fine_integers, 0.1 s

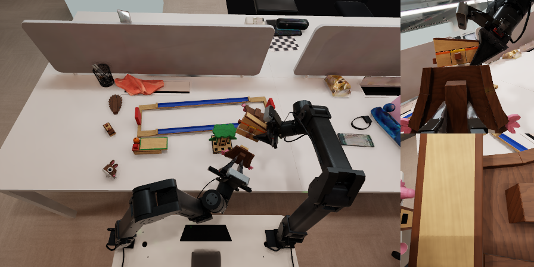R 350 -197 209, 15 82 -56, 91 -33 -24, 31. L 239 -114 197, 87 -45 19, -40 -88 -26, 22. Camera -93 41 915, 53 -2 -85, 0 -100 2
34974,-19682,20922,-19470,-11944,-8153,3120,23851,-11449,19684,17749,-6960,22948,2192

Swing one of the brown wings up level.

34482,-19069,21583,-19007,-11628,-8206,0,24538,-11434,20939,17411,-6254,23397,0
